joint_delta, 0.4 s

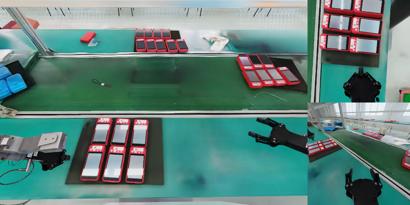R joints 5 107 -72 -104 70 -51 24, 298 -361 105, 64 66 -39, 71 -70 0, 70. L joints 71 64 -47 -124 -4 11 -67, 208 335 38, 4 -37 -93, -100 -10 0, 0. Camera 103 21 560, 56 -1 -83, -1 -100 1

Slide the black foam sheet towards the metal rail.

R500500500500500500500501 L486573518513513542512500
